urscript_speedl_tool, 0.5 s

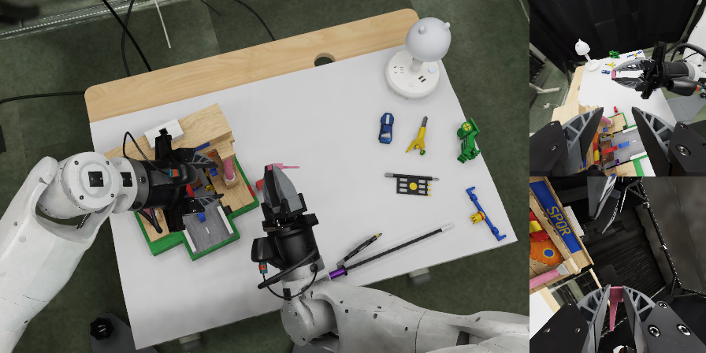R 19 953 328, -30 -33 90, 49 -86 -15, 19. L -86 925 304, 67 70 25, 16 19 -97, 45. Camera 1230, 0 95 32, 100 0 0

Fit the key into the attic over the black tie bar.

speedl(in_tool([0.000, 0.000, 0.000, 0.00, 0.00, 0.00]), a=5) # right
rq_move(255) # right
speedl(in_tool([0.063, -0.013, 0.041, -0.02, 0.02, 0.07]), a=5) # left
rq_move(110) # left
